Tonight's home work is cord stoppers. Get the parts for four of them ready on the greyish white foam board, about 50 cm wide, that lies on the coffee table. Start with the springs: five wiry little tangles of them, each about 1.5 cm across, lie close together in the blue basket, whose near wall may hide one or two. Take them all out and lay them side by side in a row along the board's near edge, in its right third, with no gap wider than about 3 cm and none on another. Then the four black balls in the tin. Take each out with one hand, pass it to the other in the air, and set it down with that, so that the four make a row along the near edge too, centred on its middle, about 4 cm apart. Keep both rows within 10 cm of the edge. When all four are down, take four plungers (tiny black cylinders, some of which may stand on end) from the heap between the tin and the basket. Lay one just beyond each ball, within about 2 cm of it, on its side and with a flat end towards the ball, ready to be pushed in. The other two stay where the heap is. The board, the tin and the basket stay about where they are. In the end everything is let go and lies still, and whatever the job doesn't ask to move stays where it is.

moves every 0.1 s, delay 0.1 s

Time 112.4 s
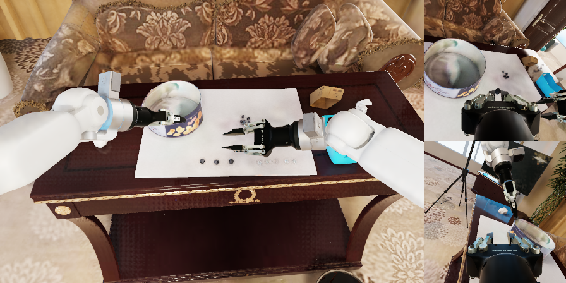C550 R504663387408534518501455589032e621620298 L480662403562559551578451462014e408586283

R488494500507495504500 L516494467498503490490
R485497501505496503500 L516496472498503490490
R484498501504497502500 L514497477498503492490
R489498502503498501500 L510498483498502494490
R494499501 L507499489499501496490
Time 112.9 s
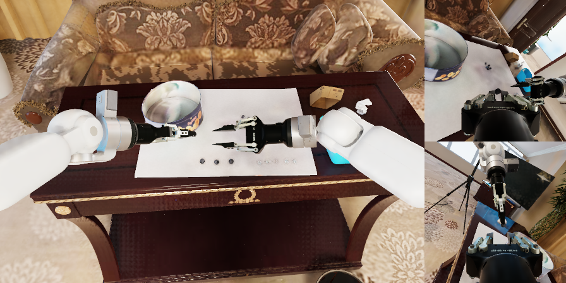C550 R497660387405527514497446584032e617622301 L487660390573550546567438459014e401588277

R493502501e496509502 L507501496
R491503502e496510503 L507502500
R490503501 L507503501
R492503501 L507502501
R494504502 L506502501
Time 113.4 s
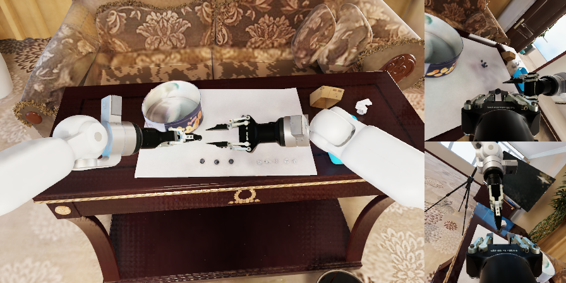C550 R493660388404526513496445583032e614624303 L491661388575548545566436459014e401589277

R493504501 L506502501e506496504
R493504501 L506503501e506496504
R496503501 L503501501
R499503501
R501503501
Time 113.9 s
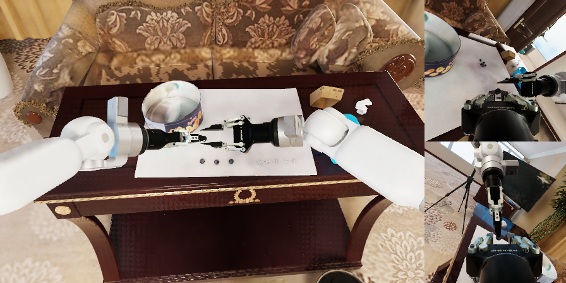C550 R490660388404526513496445583032e612625304 L494662388575548545565436459014e403588279

R500502500
R500502500
hold
hold
R500503499
R500504499
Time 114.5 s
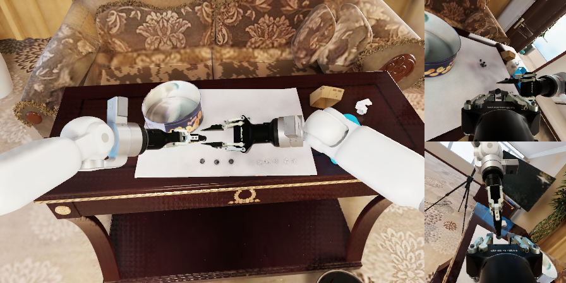C550 R490661388405527513496445583032e612625304 L494662389575548545565436459014e403588279

R500503498500500500469
R499501498500500500469
R500501499500500500480
R500501499500500500487
R500501499500499500487
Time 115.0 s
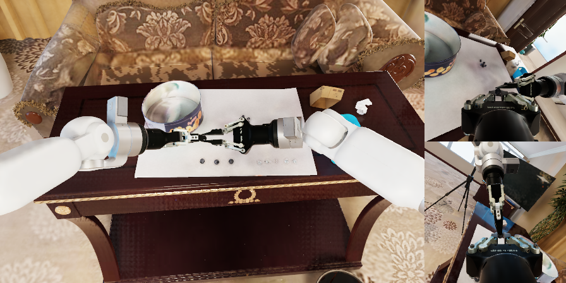C550 R490662388405527514496445583014e612625304 L493662389575548545565436459014e403588279

R500501499500499500487
L500501500500500500514
L500500500500500500512
L500500500500500500509
hold
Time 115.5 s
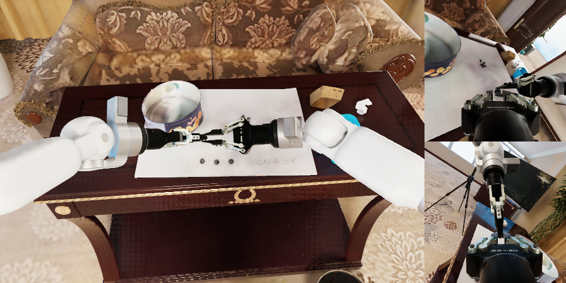C550 R490662388404527513496445583014e612625304 L493662389575548545565436459023e403588278

hold
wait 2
R510504504499502500490 L490494494
R519509508497503499490 L480488489
R524512507493505496490 L472487485502497502500
R521512504490507495490 L472490482504495504500
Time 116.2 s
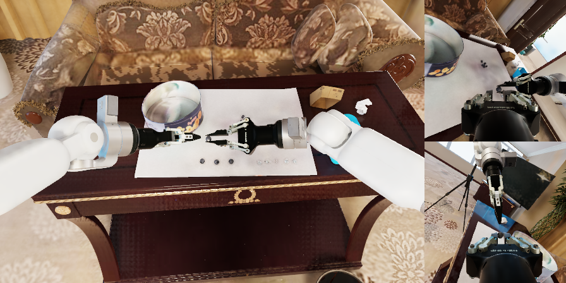C550 R494664390405529515497448585014e614625303 L487659386574549547567437460024e399587273

R515507500491507496490 L476492480504496504500
R514508498491507495490 L477495479505495505500
R516509498491507495490 L474496479507492507500
R515506499492506496490e509499492 L478497479506493506500
R515507499491507495490e508499493 L480497478506494505500e476517464
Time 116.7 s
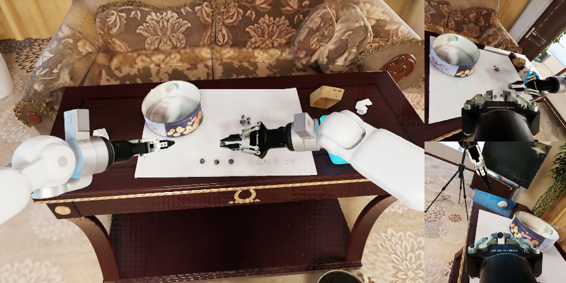C550 R503670391411541521505464593014e619623300 L472655378561551560578449463024e389586255

R515508498490508495490 L475496479506493506500e475524460
R514506498491506496490 L479495480506494505500
R517508499490507495490 L484494482505495505500
R522512499487510493490 L484498484505495505500
R523513499487511493490 L493498490503498502500
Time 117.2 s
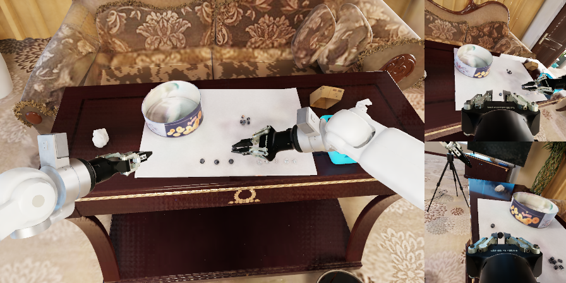C550 R512676390419554523516482597014e622621297 L460653369547550573587463469024e380594238

R522512500487510493490 L501500494
R518515500488509493490 L501499498
R512514502490508494490 L501500499
R507512502493506496490
R503510503497503498490
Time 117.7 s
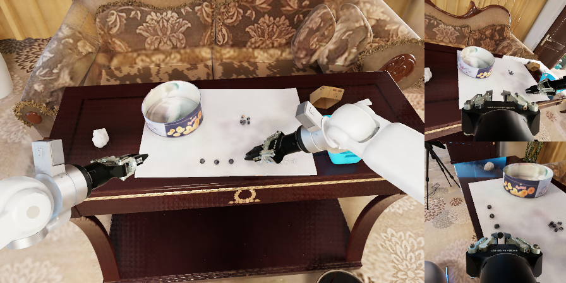C550 R521684390430568522530500595014e622618297 L458653367546550574588464470024e379597234

R501509504
R499510502
R499509502
R499508502
R499508502
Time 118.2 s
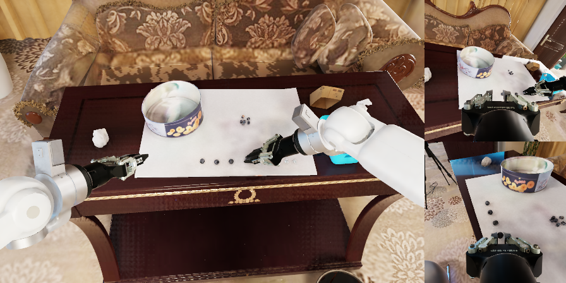C550 R521688391431569522532501595014e620619298 L459653367546550574588464469024e379597234

R500509502
R500507502
R501503501501500500514
R501501501501500500511
R502501501500500499509e499496501
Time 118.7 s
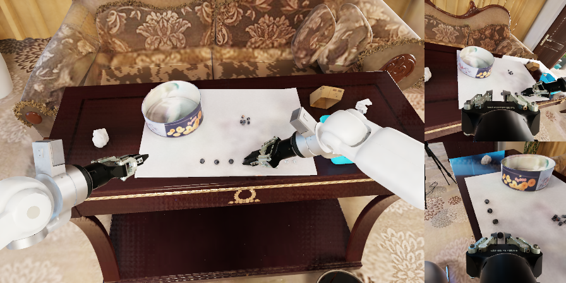C550 R520691391431569522532501595019e620620299 L459653367546550574588464469024e379597234

hold
R500498502
hold
hold
hold
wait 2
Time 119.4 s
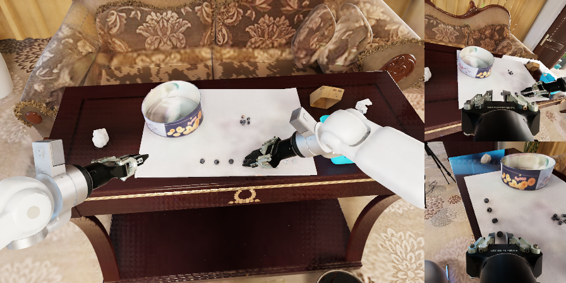C550 R520691392432569522532501595024e619619299 L459653367546550574588464469024e379597234

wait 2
R502486500
R503473500
R503471506500507500492
R502479511499513500492
R500490511498516499494
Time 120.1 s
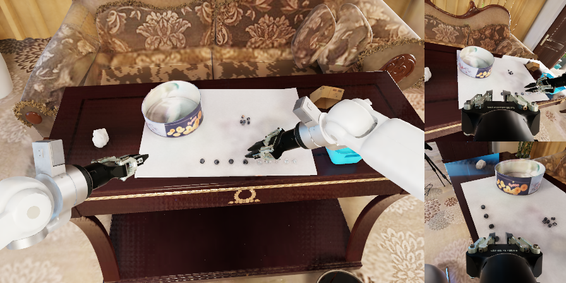C550 R522683394434570527539502592020e620616298 L459653367546550574588464469024e379597234

R499494513498517498500
R498497513498517498500e495492503
R497499513498517499500e492490506
R499500514498517498500
R500500514498518498500
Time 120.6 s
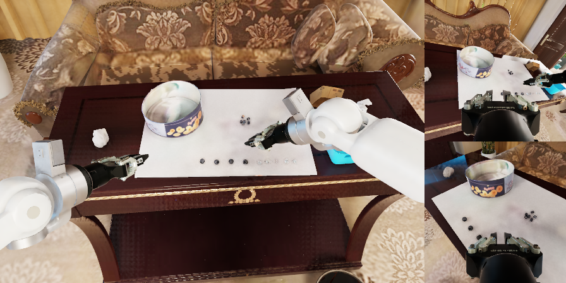C550 R523680402448573544567504574017e618614299 L459653367546550574588464469024e379597234

R498499514498518498500
R498499514498517498500e481488512
R499497516498517498500
R502498517498518497500
R501498517498518498500
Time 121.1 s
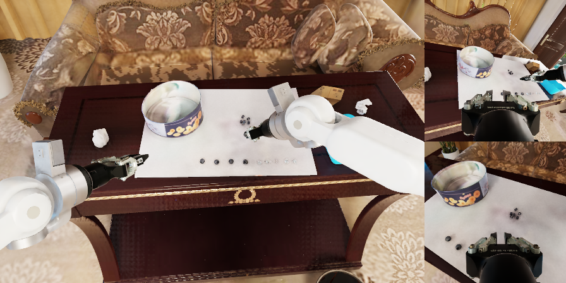C550 R523680410468577555588504547017e609611305 L459653367546550574588464469024e379597234

R499499517498518498500e470486514
R501501517498519498500e467484514
R504499518499518497500
R504503519499517498500
R503506518499515498500
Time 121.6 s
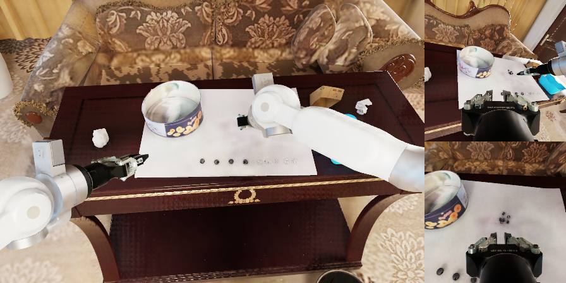C550 R522680418489580559599502515017e594607311 L459653367546550574588464469024e379597234

R501507512499509499500
R501507509499504500500
R503508508e491498502
R501508506e493496501
R503505506
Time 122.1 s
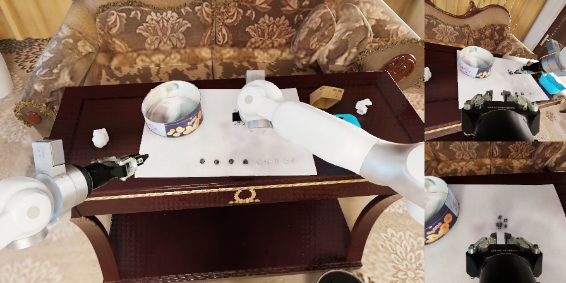C550 R522683423497581558600501504017e585609314 L459653367546550574588464469024e379597234

R502504506
R501506506
R501508505
R501506503
R501504500
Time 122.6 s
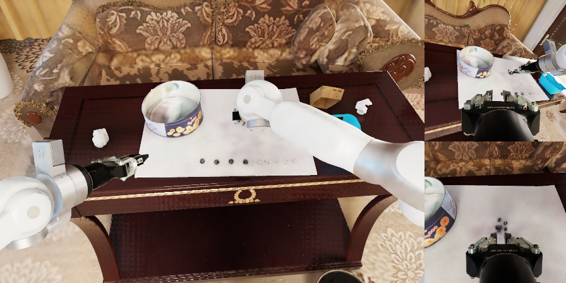C550 R522685426497581559600501504017e582609315 L459653367546550574588464469024e379597234

R500503499
R500503499
R500503499
R501503499
R501502499
R500502500e499496500
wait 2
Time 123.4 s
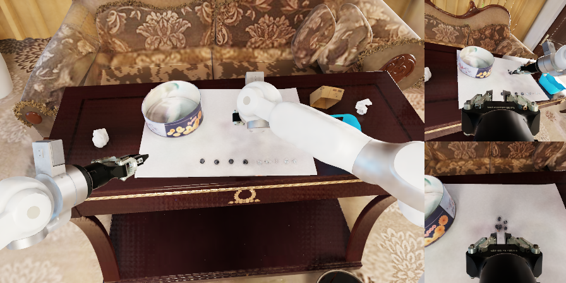C550 R522687426497581558600501504017e582609315 L459653367546550574588464469024e379597234

R500498501
hold
hold
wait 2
R500504502
R500508505
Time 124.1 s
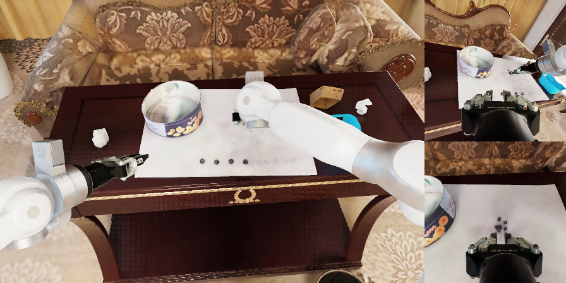C550 R522686426497581559600501504017e581609315 L459653367546550574588464469024e379597234

R501511505
R501510502
R501508502
R500508503
R501509504
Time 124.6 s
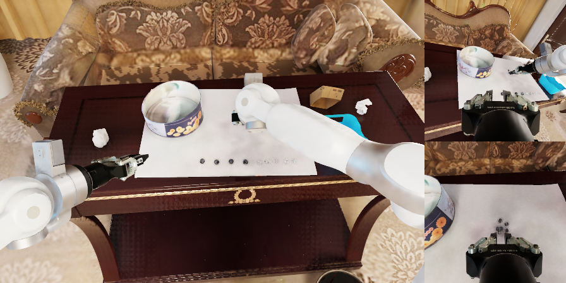C550 R522689428497581559600501504017e579611315 L459653367546550574588464469024e379597234

R501509504
R502506502
R502504500500501500484
R501503499500501500484
R501503498500500499492
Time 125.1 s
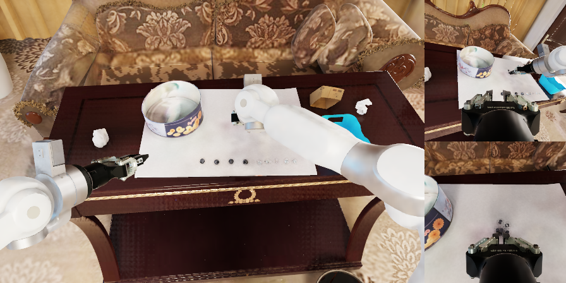C550 R522691430497580559600501503009e577612316 L459653367546550574588464469024e379597234

R500503498499500500493
R501503498499500500493
R501503498499500500493
R500503498
R501503498
R501503499
R500503499
R501503498
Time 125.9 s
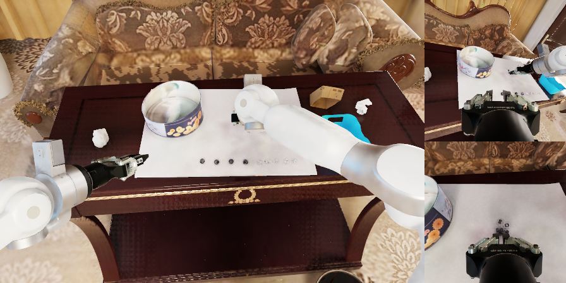C550 R522691430497581559600501503008e578612315 L459653367546550574588464469024e379597234

R501503498
R500503498
R500503498
R500503498
R501503498
R501503498
R500503498
R500503498
R500503498
R500503498
R500503498
R500502499
R500502499
R500502499
R501502499
R501502499
R500502499
R500502499
R500502499
R500502499
R500488494
R499474489
R493470488501492500493
R487473490502486500493
R487486489501483500493
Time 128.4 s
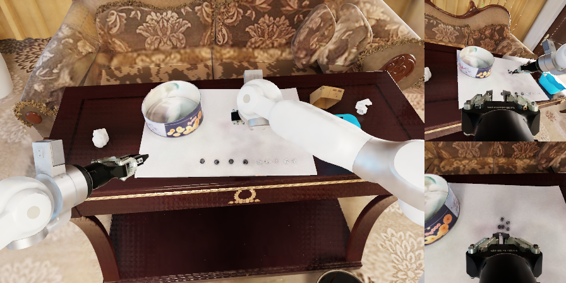C550 R520685425493581558599501510008e582608314 L459653367546550574588464469024e379597234

R486491490501481500493
R488494490501480500493
R488495490501481500493
R487495489501481500493e504479494
R486495489501481501493e500476494
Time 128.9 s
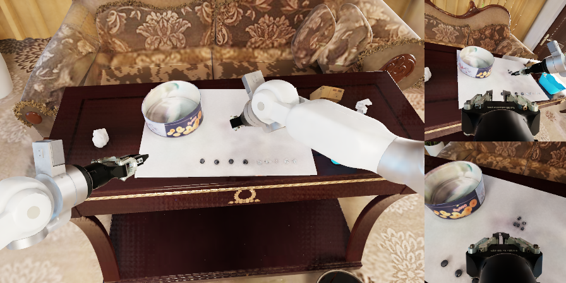C550 R513683418473581551589502545008e590604312 L459653367546550574588464469024e379597234

R490493492502481499493
R489495491502481499493
R488495491501481500493
R488494492501481500493e489486499
R488494494502482500493e485485500
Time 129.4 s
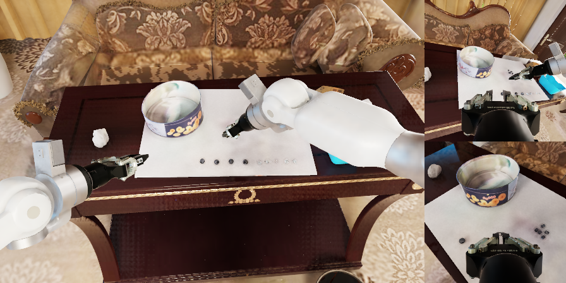C550 R505684410456581538567502574008e589598311 L459653367546550574588464469024e379597234

R489494494502481499493
R490495493501481499493
R489494494502481500493
R488496492502481500493
R488498492501481500493
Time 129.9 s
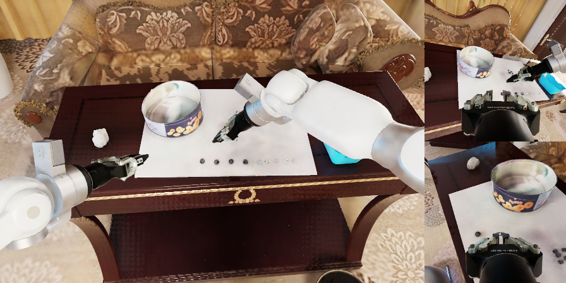C550 R498683403445581520537502593008e581596312 L459653367546550574588464469024e379597234

R487498493501481500493
R489498494501482500493
R491502495501482500493
R492505497502483500493e479528508
R496504500502491499493e489520505
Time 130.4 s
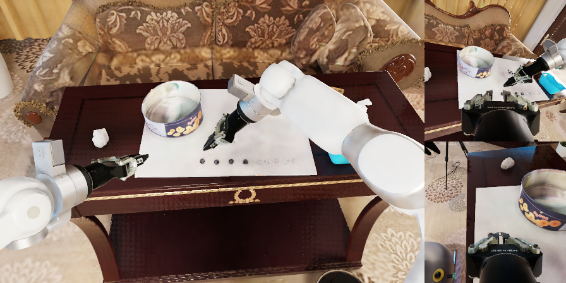C550 R491684397441581499502502600008e571603315 L459653367546550574588464469024e379597234

R496502503
R498503502
R499507501
R499505500
R499505500
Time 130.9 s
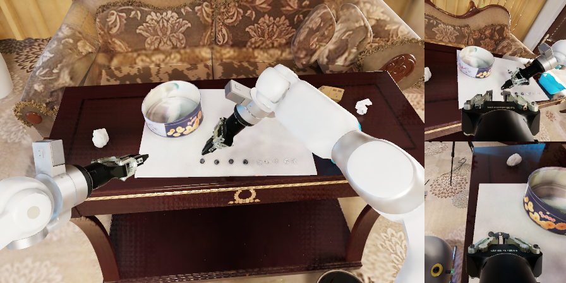C550 R490688397441581497498501600008e569609316 L459653367546550574588464469024e379597234

R499505501
R499505501e503509501
R500502502e504508501
R498499501500500501514
R499499501500500501508
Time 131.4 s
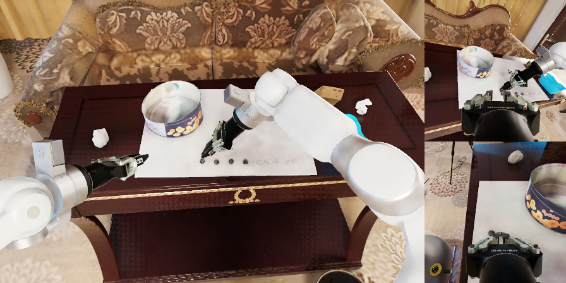C550 R490691397441581497497501600009e569611316 L459653367546550574588464469024e379597234

R500499501501500500506
R500497501
R500497501
R500497501
R500497501
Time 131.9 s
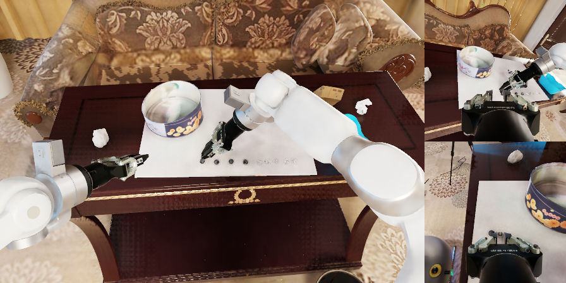C550 R490692396441581498498501600016e570612316 L459653367546550574588464469024e379597234

R500497501
R500497501
R500497502
R501497502
R501498501
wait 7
R502486501
R503472501
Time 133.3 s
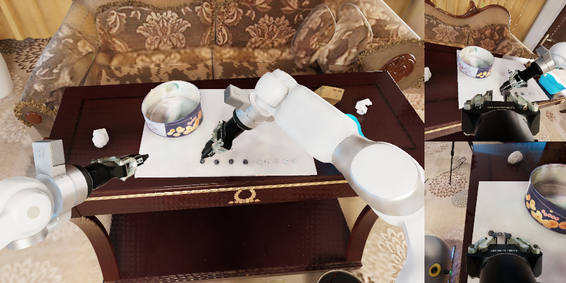C550 R490690397441581498497501600016e571611316 L459653367546550574588464469024e379597234

R506472506500507501500
R508481508499513502500
R510492506499516503500
R507496506499517503500e535498493
R507499504498518503500e532502493
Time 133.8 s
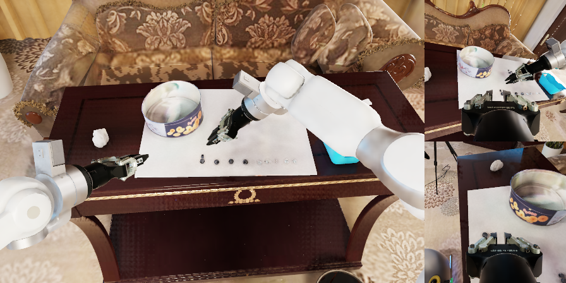C550 R495681402440579510518501598016e580604314 L459653367546550574588464469024e379597234

R504499505499518504500
R507501504499517503500
R507500505499517503500
R507500506498518503500
R507502505498518503500e510496495
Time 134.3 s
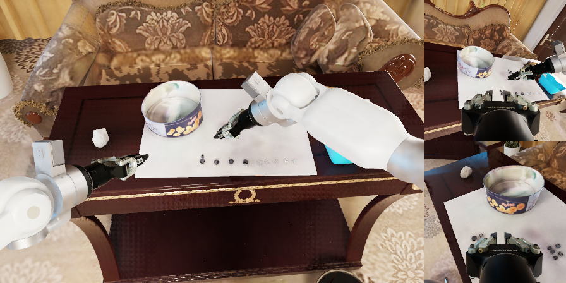C550 R500680407443577530550504586016e593605311 L459653367546550574588464469024e379597234

R507502506499517503500e507493496
R511502507499517501500
R512502507499518502500
R509501507499518502500
R508503506498518503500e498494500
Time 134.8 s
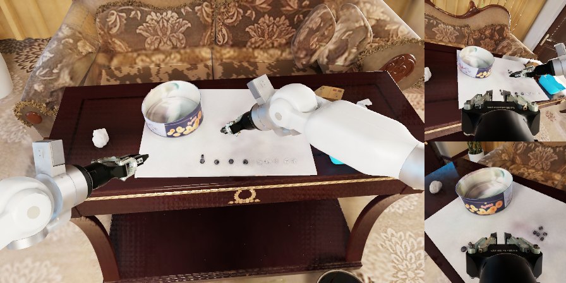C550 R506680413453575547577508564016e598605309 L459653367546550574588464469024e379597234

R506501507499518503500e494490500
R511501509500518501500
R509502507499518502500
R508502507498518502500
R506503507499517502500
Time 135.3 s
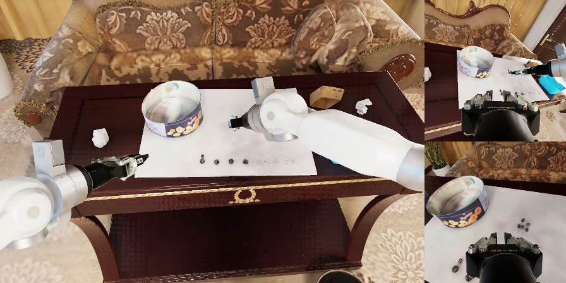C550 R512680418469574560593513533016e596604310 L459653367546550574588464469024e379597234

R507501509499518503500
R510502509499519503500
R509501510499518503500
R508503509499518502500
R509503510499519502500
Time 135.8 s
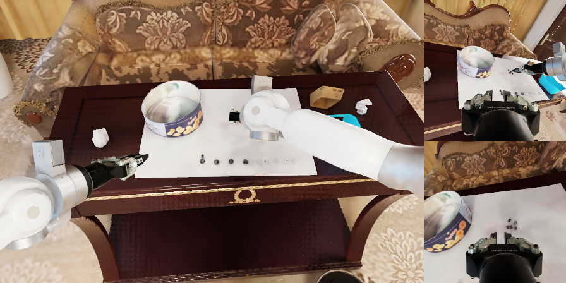C550 R517679423487573567598518500016e590607312 L459653367546550574588464469024e379597234

R507504509499519503500e481520508
R508507512499518503500e480525508
R506511512498515503500
R504508508499509502500
R504506507500504501500
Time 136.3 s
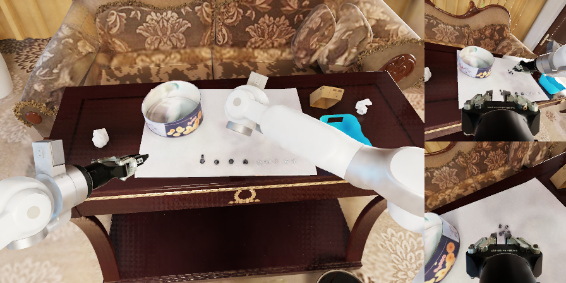C550 R520681428504574567593521471016e580614315 L459653367546550574588464469024e379597234

R503509506e496515502
R501510506e496516502
R500511503
R500507504
R500507505
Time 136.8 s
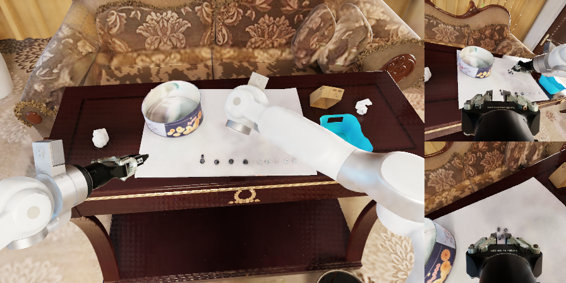C550 R522684432505574567593522469016e578618316 L459653367546550574588464469024e379597234

R500508505
R501506503
R500504500
R499503499
R499503499
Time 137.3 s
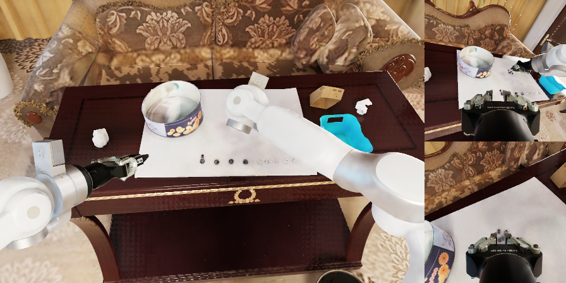C550 R522685433505574567592522469016e576619316 L459653367546550574588464469024e379597234

R499503499
R499503499
R499503499
R499502500
hold
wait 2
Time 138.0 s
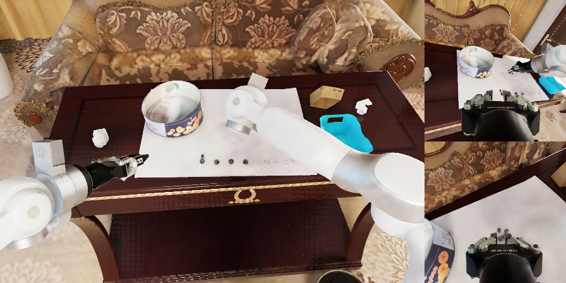C550 R522686433505574567593522469016e576620316 L459653367546550574588464469024e379597234

hold
R500504503
R500507506
R501508506
R502505505
R502504504
R501505505
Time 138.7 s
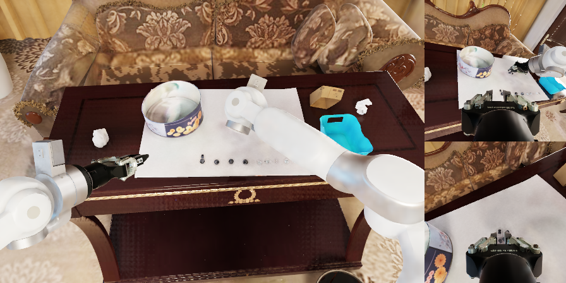C550 R522689435505574567593522469016e574621316 L459653367546550574588464469024e379597234

R501506505
R502506505
R502503503500500500484
R501501501500500500484
R500500500500500500492
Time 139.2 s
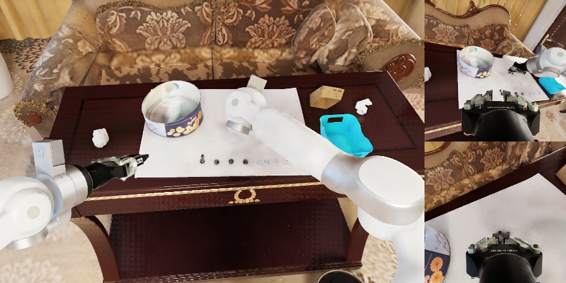C550 R522691437505574567593522469008e572622317 L459653367546550574588464469024e379597234

R501500500500500500494
R501500500500500500494
R500500500500500500494
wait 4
R500487495
R499475489
R491472481499497499494
R482480473498493497494
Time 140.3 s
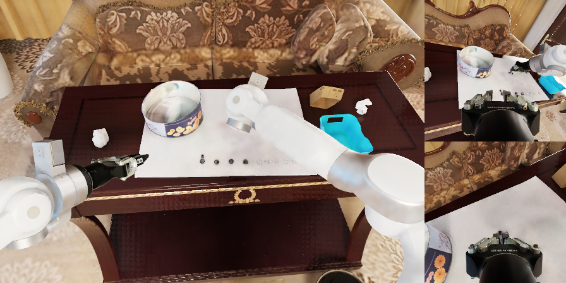C550 R522686434505575566593520469007e575620316 L459653367546550574588464469024e379597234

R479487470497492497494e515496497
R479492469497492497494e513500498
R479497469497491497494
R478500467496490496494
R486497480498494497494
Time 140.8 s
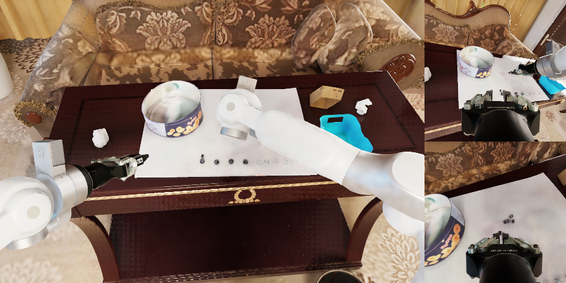C550 R514682419501578563597513482007e581617315 L459653367546550574588464469024e379597234

R487497480498495497494
R485499473497493496494
R479499468497491496494
R487498480498494497494
R489502482498495497494
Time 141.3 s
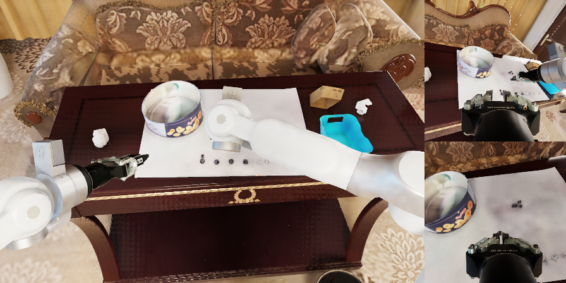C550 R506683406499581559600506493007e582615315 L459653367546550574588464469024e379597234

R489505480498494497494
R486506478498493497494
R490505483498495498494
R494503489499497498494
R497505494
